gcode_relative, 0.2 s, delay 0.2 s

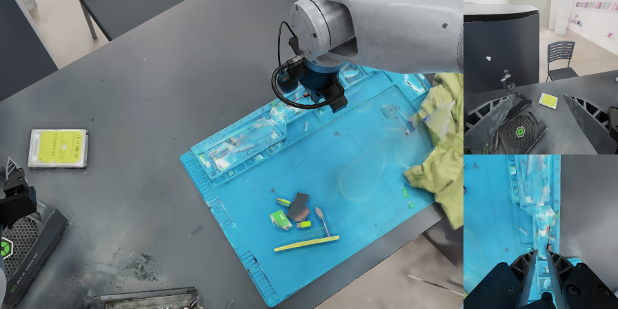R 429 -305 39, 0 -1 -100, 100 -2 0, 14. L 458 193 274, 80 -13 -58, -15 -99 2, 83. Camera 137 16 958, 27 -15 -95, -49 -87 0

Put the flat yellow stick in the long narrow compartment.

T1 G91 G1 X-20.9 Y13.0 Z0.6 A0.0 B0.0 C-1.3 S13.3
T2 G91 G1 X0.0 Y0.0 Z0.0 A0.0 B0.0 C0.0 S82.0
